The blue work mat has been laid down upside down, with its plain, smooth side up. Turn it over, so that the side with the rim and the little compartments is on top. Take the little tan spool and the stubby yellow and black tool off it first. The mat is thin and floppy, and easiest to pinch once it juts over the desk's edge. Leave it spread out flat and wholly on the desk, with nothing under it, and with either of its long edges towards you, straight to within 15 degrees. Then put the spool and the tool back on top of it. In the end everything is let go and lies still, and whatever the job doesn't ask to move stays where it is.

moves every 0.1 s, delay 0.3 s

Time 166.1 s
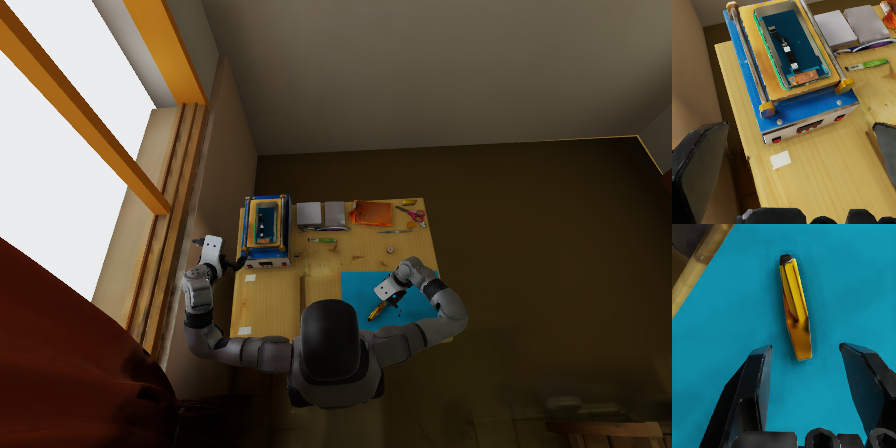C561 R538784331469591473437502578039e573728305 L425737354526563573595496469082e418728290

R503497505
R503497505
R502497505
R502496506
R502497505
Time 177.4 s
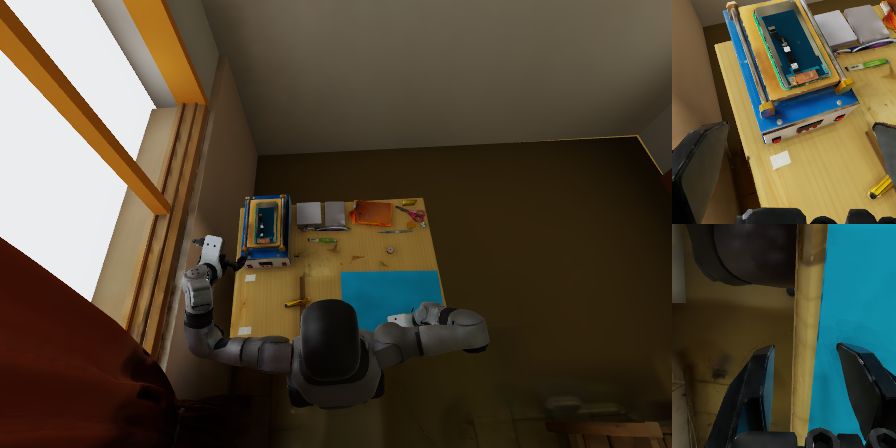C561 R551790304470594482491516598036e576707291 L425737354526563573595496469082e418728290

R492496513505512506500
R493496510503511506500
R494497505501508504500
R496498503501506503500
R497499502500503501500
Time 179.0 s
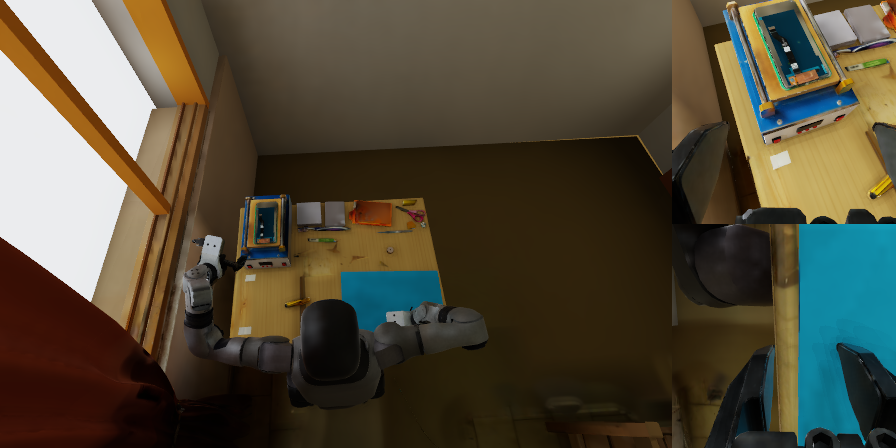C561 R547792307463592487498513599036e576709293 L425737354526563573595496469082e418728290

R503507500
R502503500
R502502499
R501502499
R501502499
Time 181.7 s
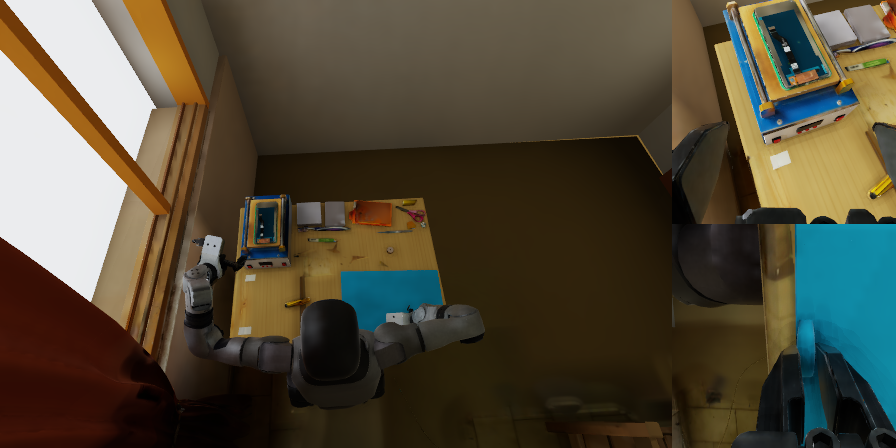C561 R548797307463592488500513599009e576711296 L425737354526563573595496469082e418728290

R480444518508495501492
R475443516507493502492
R475443507504495502492
R476444502502496501492
R477445497500497501492
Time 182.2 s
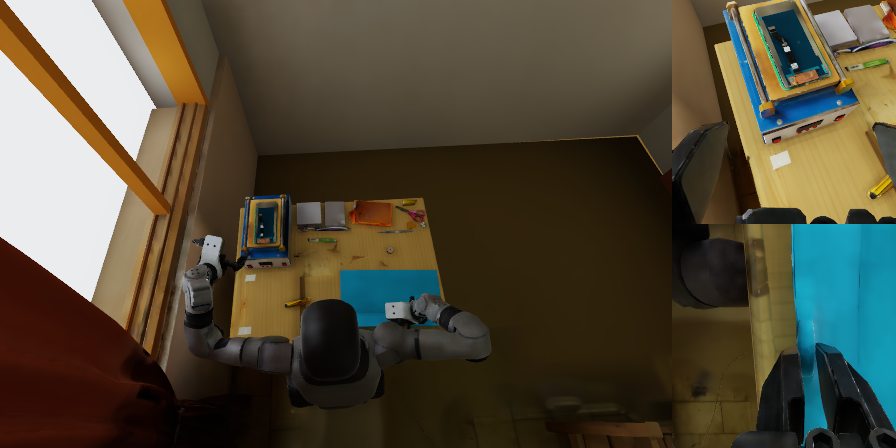C561 R545778314466594497499503600009e575703285 L425737354526563573595496469082e418728290

R479445495
R483446494
R486448494
R489452494
R490453498
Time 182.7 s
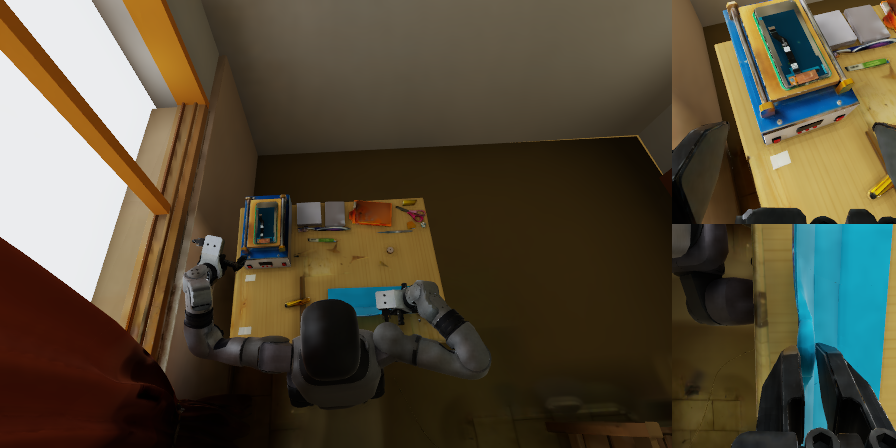C561 R536754315464593499494499600009e573701276 L425737354526563573595496469082e418728290

R492470507
R494486516
R497507529
R499519541503501501492
R500528553504501500492
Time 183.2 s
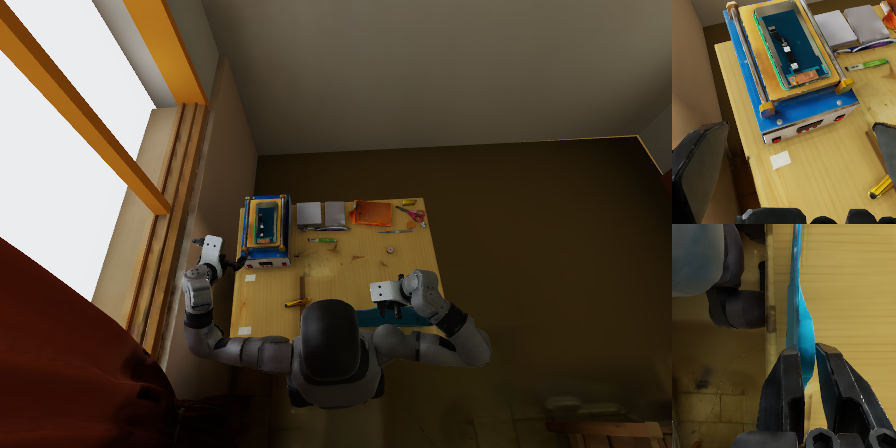C561 R532737314465594496493502600009e574701283 L425737354526563573595496469082e418728290

R499530558505501500492
R500536561507501500492
R501540562510502500492
R501544560511501500492
R501544559512501500492
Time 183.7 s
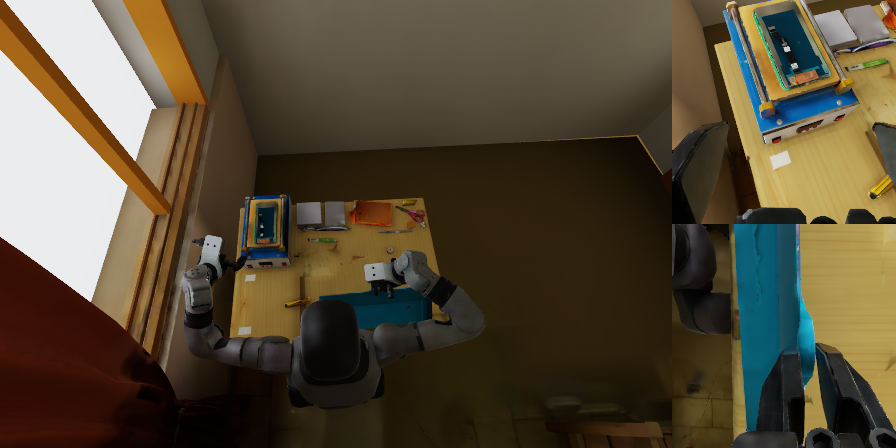C561 R529748331464593495493503600009e573703299 L425737354526563573595496469082e418728290

R501544555513500500492
R502544553513501500492
R500539544512500500492
R502535539511501500492
R502530530509500500492
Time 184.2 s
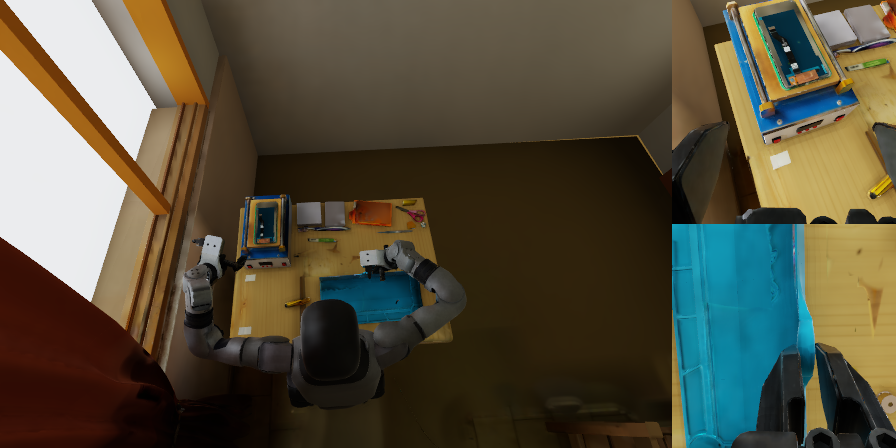C561 R528772353463593505494493600009e568714314 L425737354526563573595496469082e418728290

R501535517503499500492
R502530506
R503523504
R501509511504500500492
R501507511504500500492
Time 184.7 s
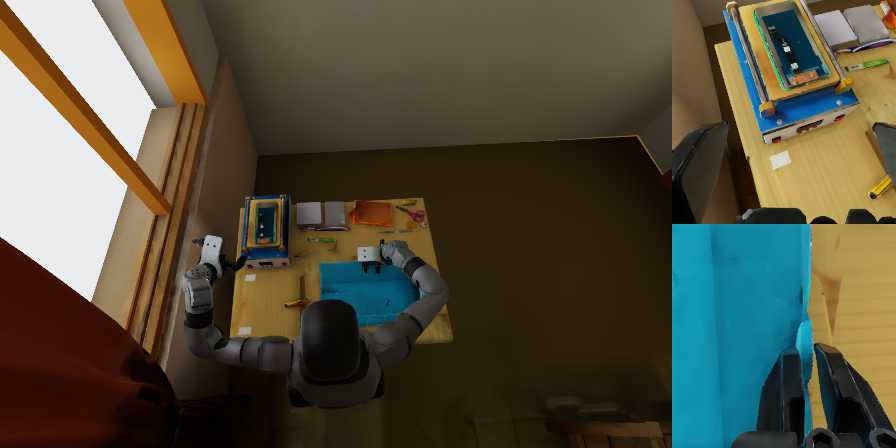C561 R527789366462591516495481598009e562725321 L425737354526563573595496469082e418728290

R500501510504500500492
R500496509503500500492
R500493508503500500492
R499493507503500500492
R499493507503500500492
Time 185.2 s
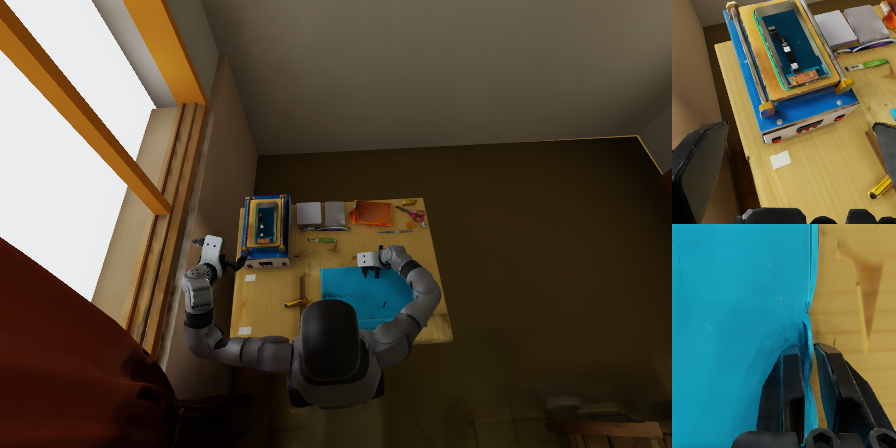C561 R528796366463592514494483598009e559731322 L425737354526563573595496469082e418728290

R499493507503500500492
R499493507
R498494505
R498496504
R499498502
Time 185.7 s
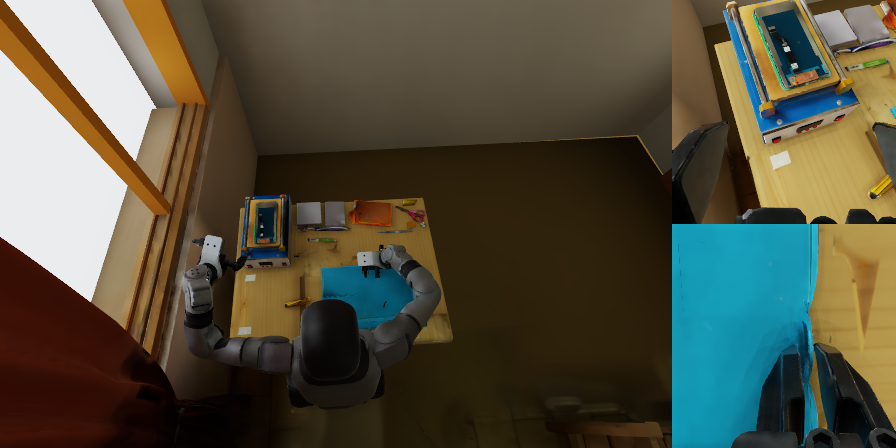C561 R528796367464592515494482598009e559731322 L425737354526563573595496469082e418728290

hold
hold
hold
hold
hold
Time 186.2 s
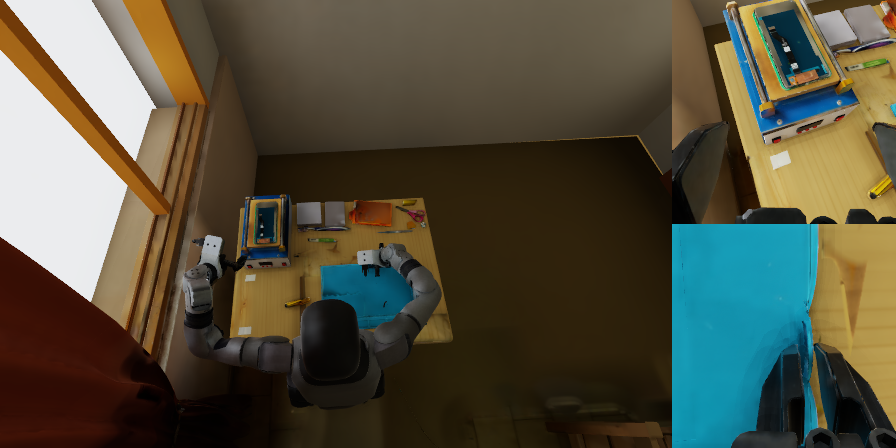C561 R528795368463592516494481598009e559730322 L425737354526563573595496469082e418728290

R499500500500500500538 L507509496498505502460
R499500500500500501538 L514517492497511504460
R502488498500500501529 L526530486494520508472
R505477496499501500509 L534536483494526510491
R510474498497511502500 L539543479493531513500
R513478500496521505500 L541547478492533514500
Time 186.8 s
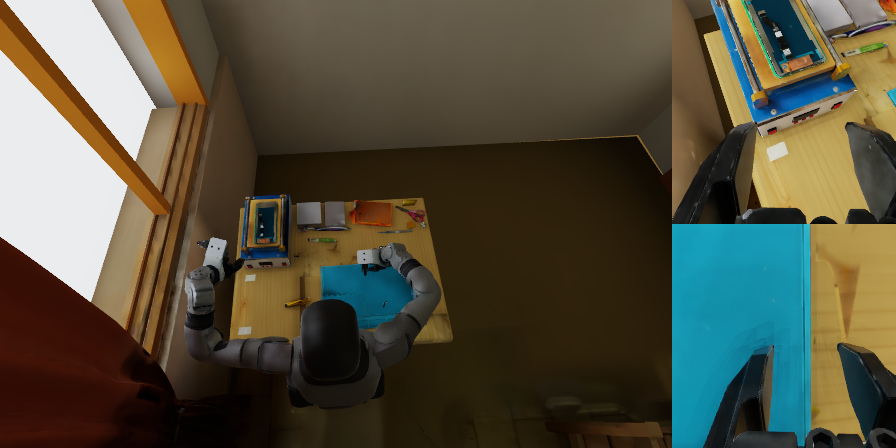C561 R528794369463591517494479598041e559729322 L427742352529567568593498462046e418729288

R520489503495533508500 L542549477492533514500
R523495506495539509500 L542550477491533514500
R524501506494542509500 L540551476490532514500
R526501507494543509500 L538551475490532513500
R527501507495543509500 L531546478491527512500
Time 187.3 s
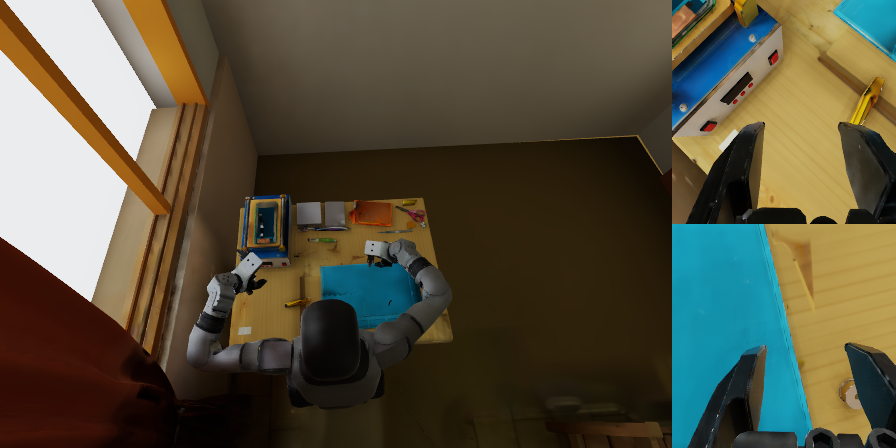C561 R535785371465590525522482596046e564724319 L444761343542581541566504425041e418732285

R528501507495543509500 L526541479491523510500
R526501505495537508500 L518530484494516508500
R522501504495532507500 L512522488495512506500
R515502502496524506500 L506512493497506503500
R510502500497517504500 L503505497499503502500
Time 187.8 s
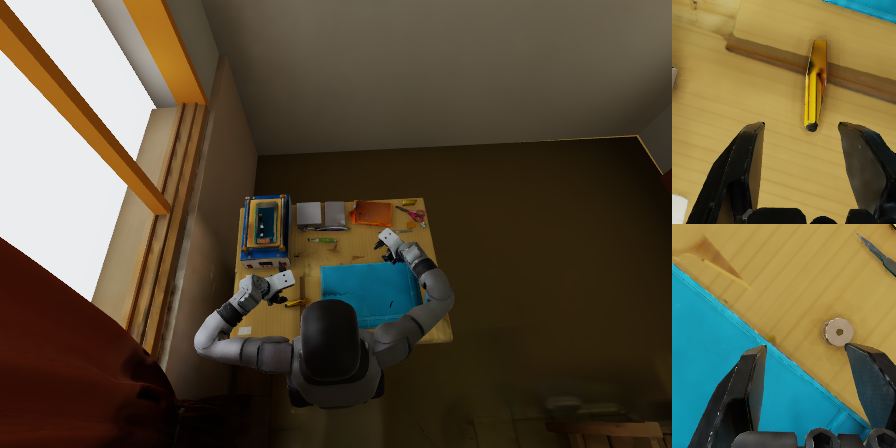C561 R546784375475588540576492565046e565725318 L460779335539591514530501405041e420734292

R506502499498509502500
R503502498498504501500
R501503497
R500502497
R499502498
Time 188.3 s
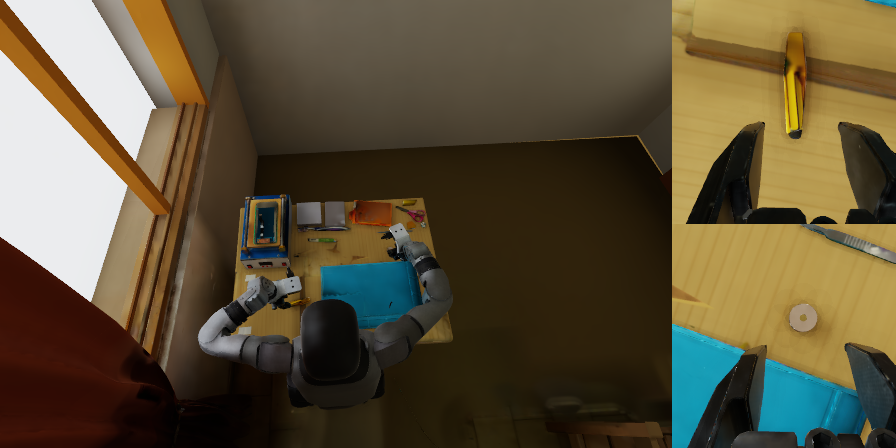C561 R551784377482588543591499541046e565726318 L462783333536593507523498403041e421736295

R500502498
R500502498
R500501498
hold
hold
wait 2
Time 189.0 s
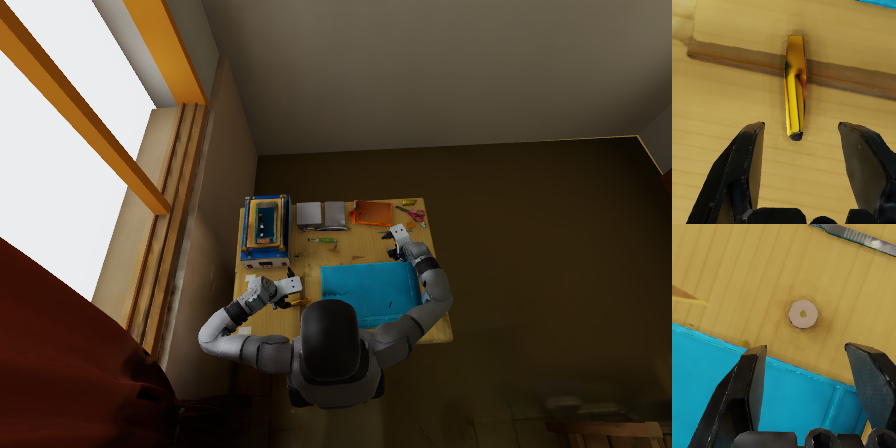C561 R551785377482589542592500540046e564727318 L462783333536593507522499402041e421737295

R499509505 L504509501
R497518510 L508519502
R498525514 L511527503500498500500
R500525516 L510529504
R503520514 L507525502
R504515511 L504520502
R506510508 L502515501
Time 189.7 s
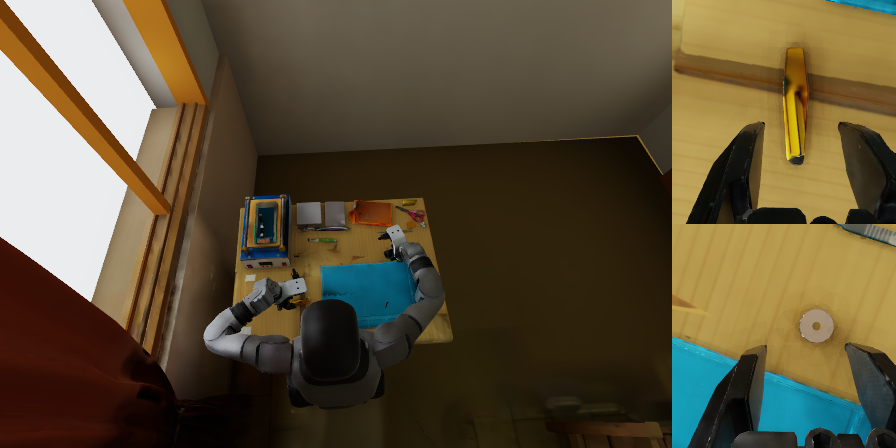C561 R548791379480589541592502540046e560730321 L466789334538592508522499402041e423741297

R505509507 L502513500
R503505505 L501508500
R504502503 L500505499
R504502499 L499503499
R503502499 L500502499
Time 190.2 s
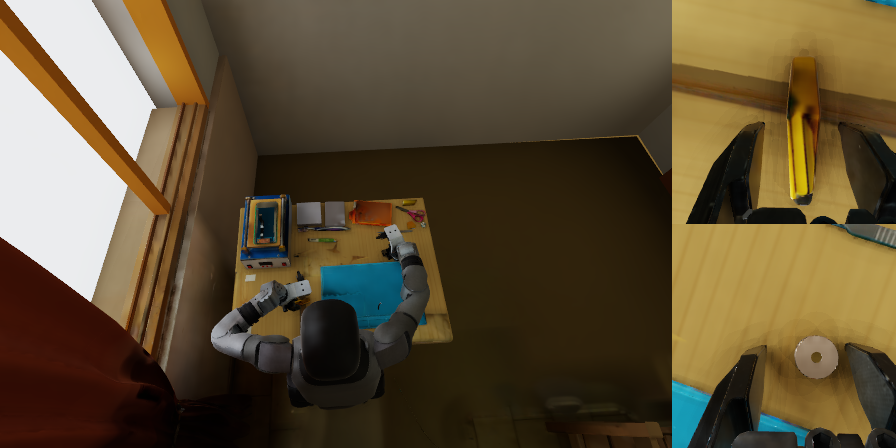C561 R548797384480588543592502539046e552734325 L468796335537593508523499403041e426745298

R502502499 L500502498
R502502499 L500501498
R502501498
R501502498
R501502498
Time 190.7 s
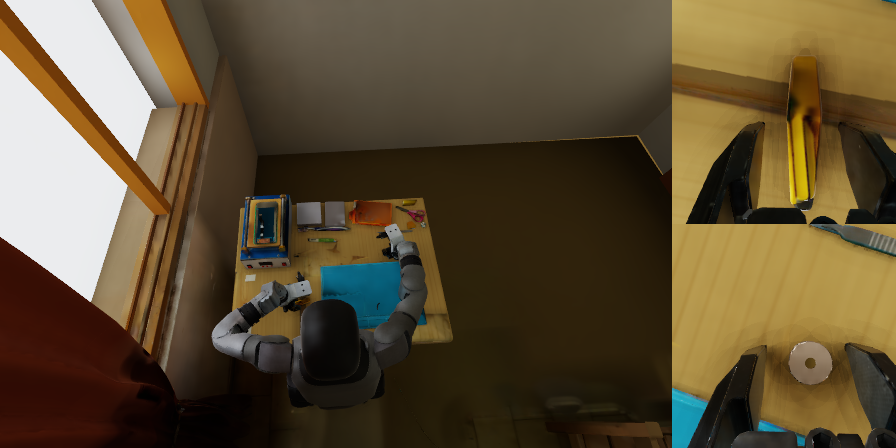C561 R548797384480588543592501539046e551735326 L468797335536593508523499403041e426746298

R501501499
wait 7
R501501498
R501501496
R501501497
R500501497
R500501498
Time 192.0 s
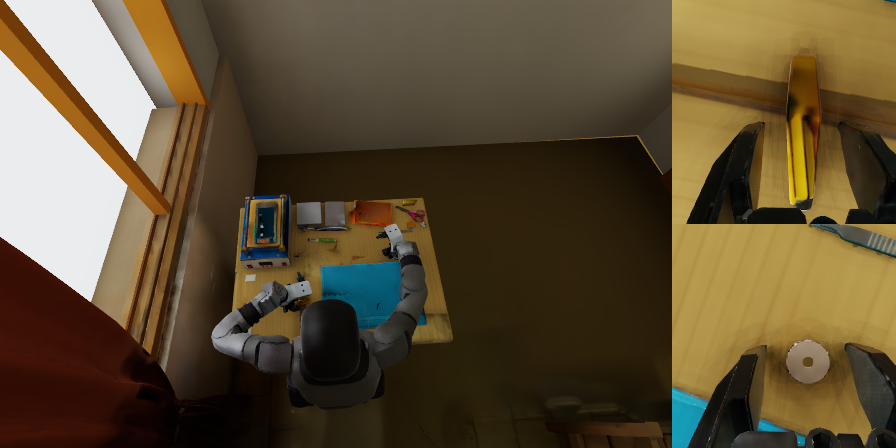C561 R548797384481588543591500540046e551734326 L468797335536593508523499403041e426746298

R500501498
R501501498
R501501498
hold
hold
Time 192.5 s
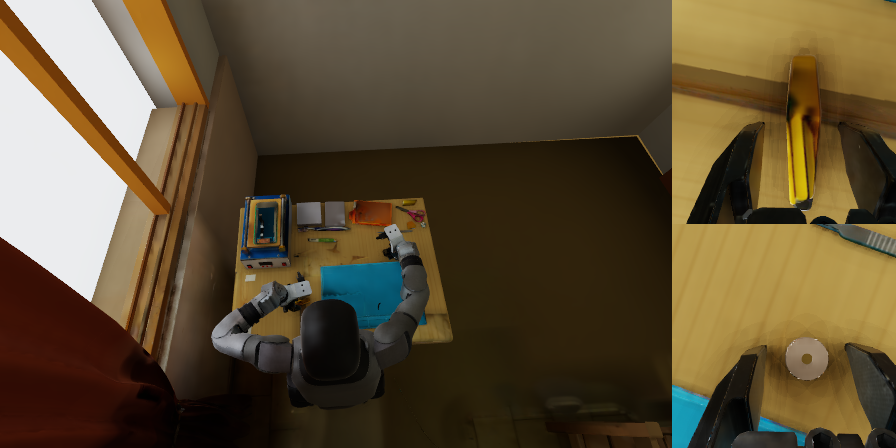C561 R549797384482588543591499541046e552734325 L468797335536593508523499403041e426746298

hold
hold
R500501499500500500465 L500500500500500500467
R500501500500500500465 L500500500500500500467
R503500501501501499477 L500500501500500500480
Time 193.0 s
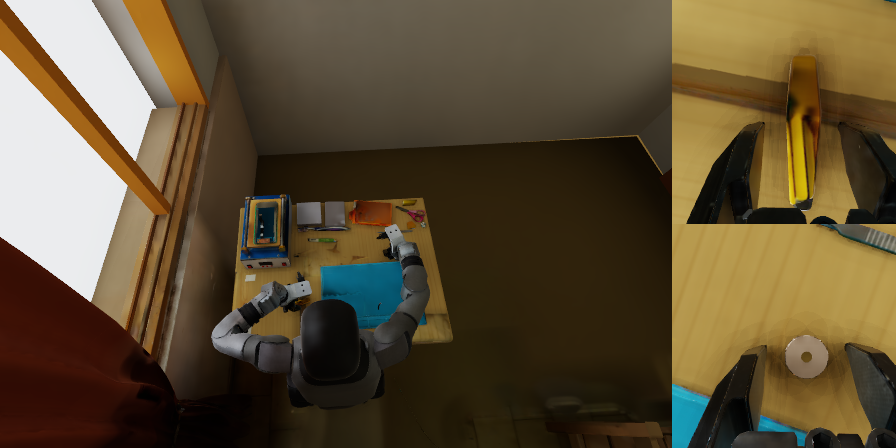C561 R549797384482588543592499540046e552734325 L468797335536593508523499403041e426746298

R506500501501501498489 L500500501500500500491
R505500501501501498489 L500500500500500500492
R504500501501501498489 L500500501500500500492
R504500501
R504500501
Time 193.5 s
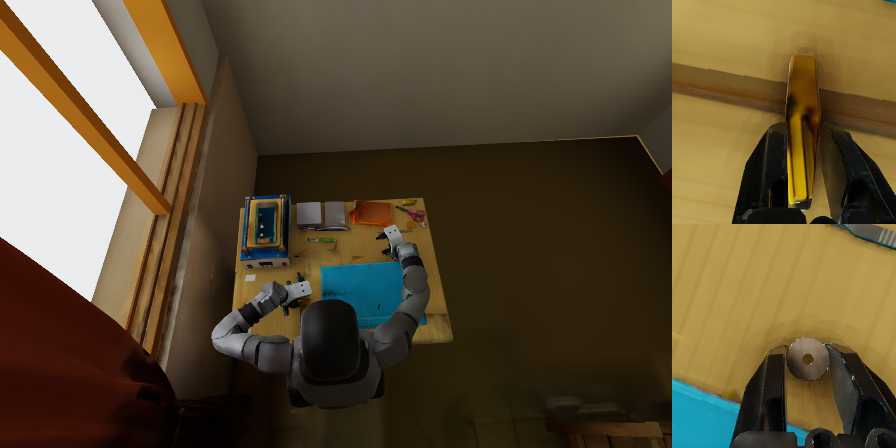C561 R547797383479588542591502541022e553734325 L468797334536593508523499403017e426746298

R504500501
R504500501
R504500501
R504500501
R504500501
R504500501
R504500501
R504500501
R504500501
R504500501
R504500501
R504488501 L501489500
R504476500 L501477500
R498469485501497501490 L514469505
R491463476503493503490 L527467511
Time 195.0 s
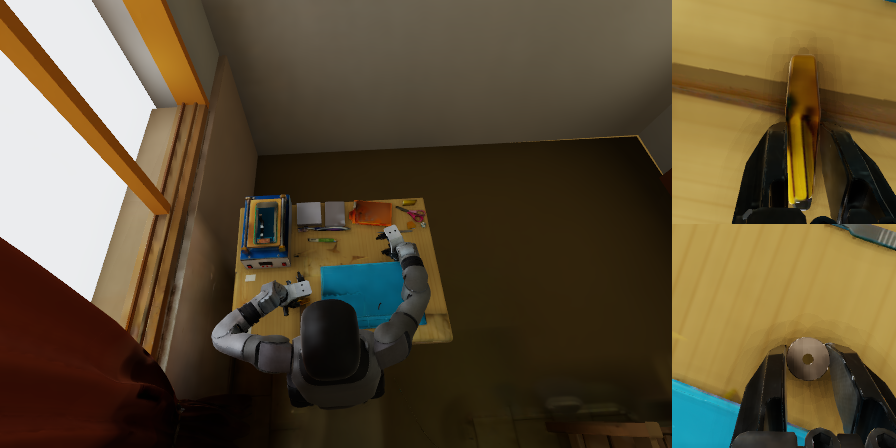C561 R548797383481588542592501540022e554734324 L468797335536593508523499403017e427745299

R489470457504489503490 L545478518
R484478446504486503490 L554490520
R482486450505486504490 L558498523497499501490
R480489462507487505490 L556500526498498502490
R482500481507491505490 L543506525500497503490
